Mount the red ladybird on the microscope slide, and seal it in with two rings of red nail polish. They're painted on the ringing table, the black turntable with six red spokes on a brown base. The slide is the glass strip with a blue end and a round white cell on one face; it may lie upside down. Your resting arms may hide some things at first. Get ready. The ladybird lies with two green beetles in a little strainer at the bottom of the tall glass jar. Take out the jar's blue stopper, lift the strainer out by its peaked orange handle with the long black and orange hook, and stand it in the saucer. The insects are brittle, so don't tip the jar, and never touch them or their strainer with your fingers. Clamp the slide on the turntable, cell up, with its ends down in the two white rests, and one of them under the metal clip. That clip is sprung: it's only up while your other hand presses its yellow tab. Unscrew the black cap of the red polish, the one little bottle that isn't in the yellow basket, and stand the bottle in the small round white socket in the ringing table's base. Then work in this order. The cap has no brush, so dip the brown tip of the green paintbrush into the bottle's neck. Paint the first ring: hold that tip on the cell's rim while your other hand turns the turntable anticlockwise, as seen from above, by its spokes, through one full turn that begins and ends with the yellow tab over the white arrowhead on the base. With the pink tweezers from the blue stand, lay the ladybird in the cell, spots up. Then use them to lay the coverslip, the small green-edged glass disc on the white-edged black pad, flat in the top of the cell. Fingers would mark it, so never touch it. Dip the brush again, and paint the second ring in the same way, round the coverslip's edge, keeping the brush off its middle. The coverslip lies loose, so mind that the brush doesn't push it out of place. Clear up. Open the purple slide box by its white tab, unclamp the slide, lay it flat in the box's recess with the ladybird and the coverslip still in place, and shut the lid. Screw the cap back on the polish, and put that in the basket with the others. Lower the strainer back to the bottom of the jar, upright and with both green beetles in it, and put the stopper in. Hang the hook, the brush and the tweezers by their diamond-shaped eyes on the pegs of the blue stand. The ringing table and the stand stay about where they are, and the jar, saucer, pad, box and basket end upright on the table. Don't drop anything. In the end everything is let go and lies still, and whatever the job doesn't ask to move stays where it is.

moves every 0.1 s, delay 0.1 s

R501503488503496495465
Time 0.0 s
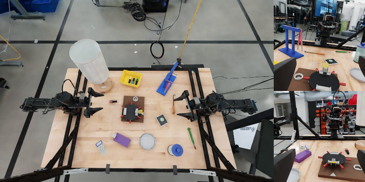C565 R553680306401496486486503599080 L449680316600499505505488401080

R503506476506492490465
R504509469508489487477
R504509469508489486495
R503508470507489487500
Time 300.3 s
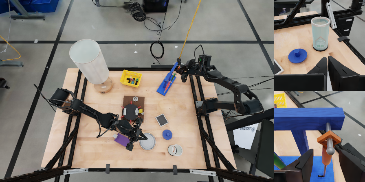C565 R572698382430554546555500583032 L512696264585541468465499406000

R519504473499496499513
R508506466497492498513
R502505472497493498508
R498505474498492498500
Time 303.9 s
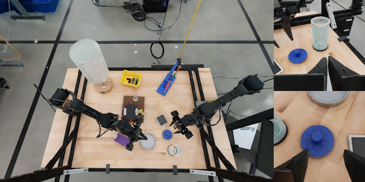C565 R555719280444577469452501588044 L512696264585541468465499406000

R498501494500498500500
R498501494
R498501495500498500500
R499501495
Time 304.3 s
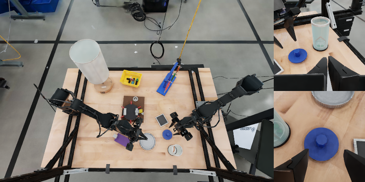C565 R554720278445577468450501587044 L512696264585541468465499406000

R499500495500498500500
R499500496
hold
hold
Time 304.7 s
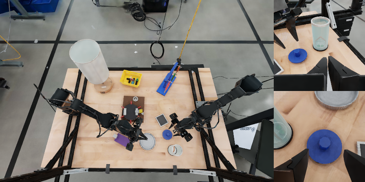C565 R554720276445577467449501586044 L512696264585541468465499406000

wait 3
R495506497
R492511495
R491510495
R496507498
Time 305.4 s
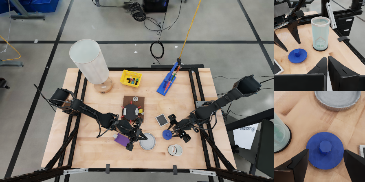C565 R552723275445577467449501586044 L512696264585541468465499406000

R497505498
R496505498
R496506498
R496504498
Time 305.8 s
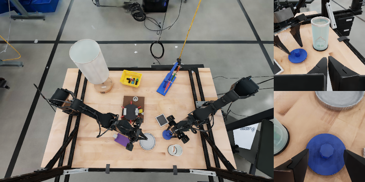C565 R550725274445577467449501586044 L512696264585541468465499406000

R497504498
R497504498
R497504498
R498503499
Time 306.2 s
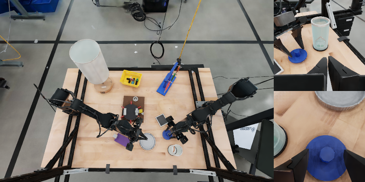C565 R549727273446577467449501586044 L512696264585541468465499406000

R499502500501500500463
R500501500500500500463
R500501500500500500476
R500501501500500500490
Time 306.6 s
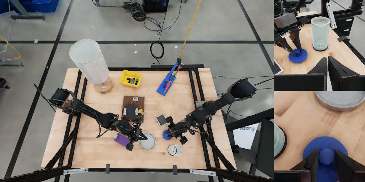C565 R549727273445577467449500586019 L512696264585541468465499406000

R500500501500500500490
R501500500500500500490
hold
hold
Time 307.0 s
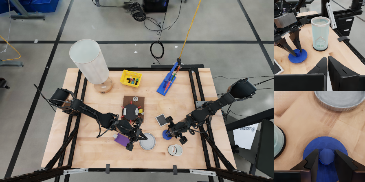C565 R549727273445577467448500586019 L512696264585541468465499406000

hold
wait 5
R500489500
R501478500
R507466499500498500490
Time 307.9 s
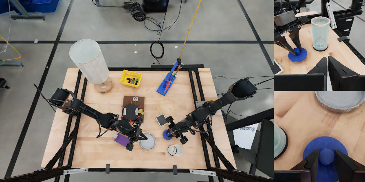C565 R549722273446577467448500586019 L512696264585541468465499406000

R515462499500497500490
R522456495500494500490
R525451493501492500490
R521453484501491501490
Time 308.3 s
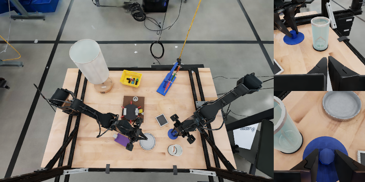C565 R557706272448578464443500582019 L512696264585541468465499406000

R516458477501490501490
R506471471500491501490
R498481469500492501490
R497493481500496500490
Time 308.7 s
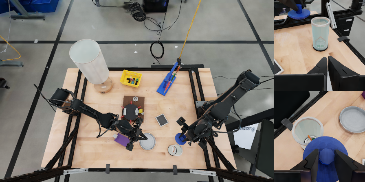C565 R560694261453578458432499574019 L512696264585541468465499406000

R494498484500497500490
R492502483500497500490
R492501481500496501490
R493501484500497501490
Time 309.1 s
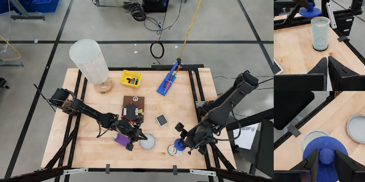C565 R558694255455578457430498571019 L512696264585541468465499406000

R495500487
R496500491500498500490
R498502494
R498504496
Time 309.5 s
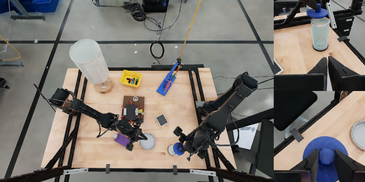C565 R556695251456578456428498569019 L512696264585541468465499406000

R498505497
R499504497
R499504497
R499504498
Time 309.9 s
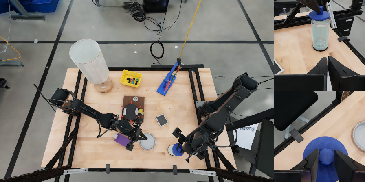C565 R556697250456578455427498569019 L512696264585541468465499406000

R499504497
R499502498
hold
hold
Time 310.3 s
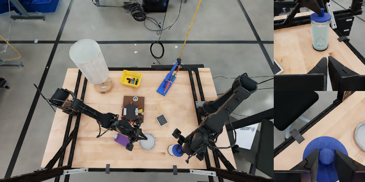C565 R556698249456578455427498569019 L512696264585541468465499406000

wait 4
R499503500500499500490
R499506500
R499504500
R500504500
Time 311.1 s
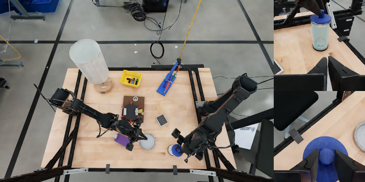C565 R555699249456578455427498568019 L512696264585541468465499406000

R500505500
R501505500
R501504500
R500504499
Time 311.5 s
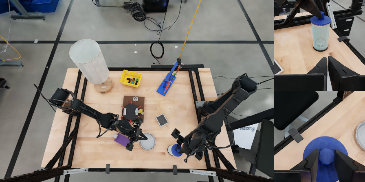C565 R555701249456578455427498568019 L512696264585541468465499406000

R500504499
R501503500500500500525
R501503501500500499525
R501503501500500499518
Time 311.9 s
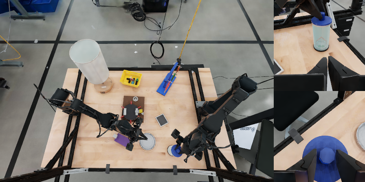C565 R555702249456578455427498568039 L512696264585541468465499406000

hold
hold
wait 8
R504488504 L490495503500500500540
R508477508 L481489508500500500540
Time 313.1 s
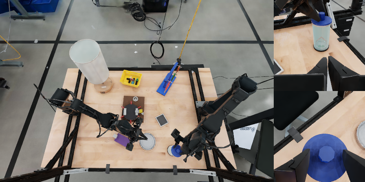C565 R555701250456578455427498568041 L511696265585541468465499406009

R510472510500500500519 L477487508500500500540
R509475509500500500519 L481489507500500500531
R508480507500500500511 L485491506500500500518
R505485505 L489494505500500500507
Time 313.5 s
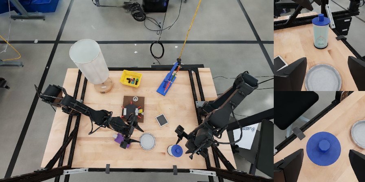C565 R559691253456578455427498568059 L504691267585541468465499406058

R504487504 L490494504
R504489503 L491495503
R503490503 L493496503
R503492503 L494497502
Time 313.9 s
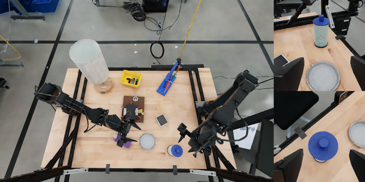C565 R561686255456578455427499568059 L500689269586541468465499406059

R502494502 L495497502
R502495501 L496498501
R501495501 L496498501
R501494502 L496498502
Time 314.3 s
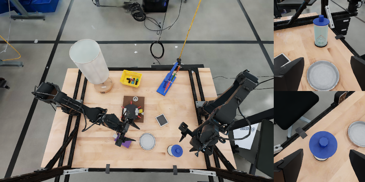C565 R562684255456578455427499568059 L498688269585541468465499406059

R502495502 L496498502
R501496501 L498498501
hold
hold
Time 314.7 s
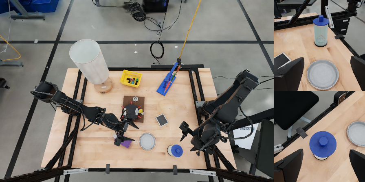C565 R562683256456578455427499568059 L497687270585541468465499406059

hold
hold
hold
hold
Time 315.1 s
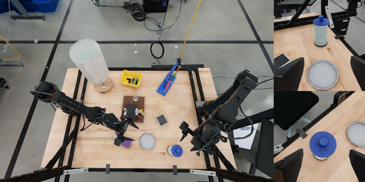C565 R562683256456578455427499568059 L498687270585541468465499406059

hold
hold
hold
hold
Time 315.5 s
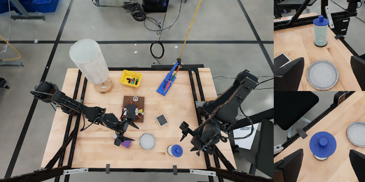C565 R562683256456578455427499568059 L498687270585541468465499406059

hold
hold
hold
hold
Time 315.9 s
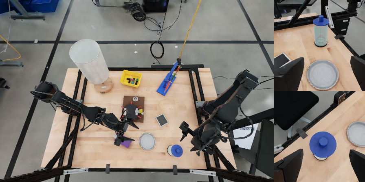C565 R562683256456578455427499568059 L498687270585541468465499406059

done
